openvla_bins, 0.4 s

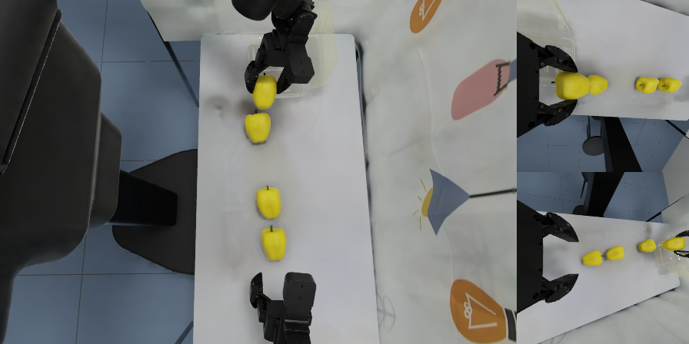R 46 247 698, -4 -25 97, 99 11 7, 79. L 16 -221 803, -26 43 86, -95 7 -32, 67. Camera 889, -1 -19 -98

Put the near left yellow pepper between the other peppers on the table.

128 128 128 128 128 128 192 127 213 113 129 127 126 81
